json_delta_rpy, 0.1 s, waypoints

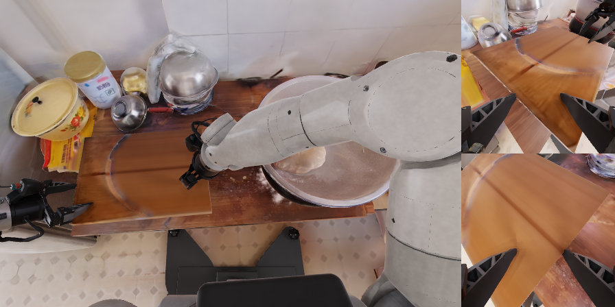R 349 110 125, 9 40 -91, 69 -69 -23, 82. L 309 443 124, 40 -58 -71, -70 -69 17, 82. Camera 103 30 784, 43 -3 -90, -7 -100 0

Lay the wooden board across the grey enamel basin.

{"right": {"position": {"x": 0.3, "y": 3.0, "z": 81.2}, "rotation": {"roll": 2.6, "pitch": -0.2, "yaw": 1.0}}, "left": {"position": {"x": 2.8, "y": -27.1, "z": 75.5}, "rotation": {"roll": -1.2, "pitch": -0.5, "yaw": -1.8}}}
